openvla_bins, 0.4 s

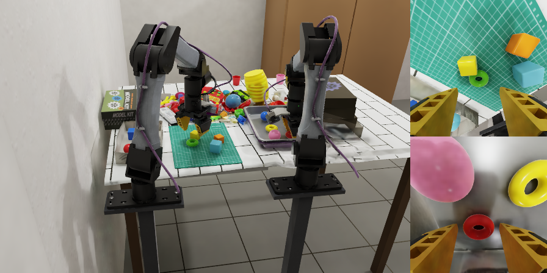R 318 -13 1246, 0 88 47, -10 -47 88, 63. L -41 -22 1181, -1 88 47, 77 31 -56, 64. Camera 603, 0 -88 -48

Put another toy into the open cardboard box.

128 128 128 128 128 128 173 124 152 130 119 127 130 178
